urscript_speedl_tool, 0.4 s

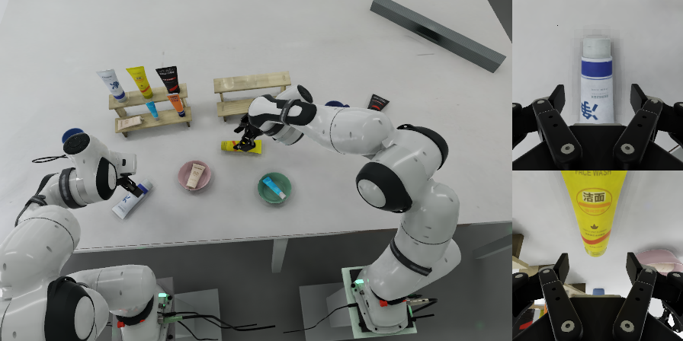R -95 1073 664, -65 76 1, -1 0 -100, 69. L -448 1071 474, 6 99 8, 77 0 -64, 73. Camera 1143, -2 89 45, 100 2 0

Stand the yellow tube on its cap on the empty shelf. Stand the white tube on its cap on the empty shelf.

speedl(in_tool([0.040, -0.004, 0.065, 0.00, 0.00, 0.00]), a=5) # right
rq_move(53) # right
speedl(in_tool([-0.002, -0.001, 0.076, 0.00, 0.00, 0.00]), a=5) # left
rq_move(45) # left
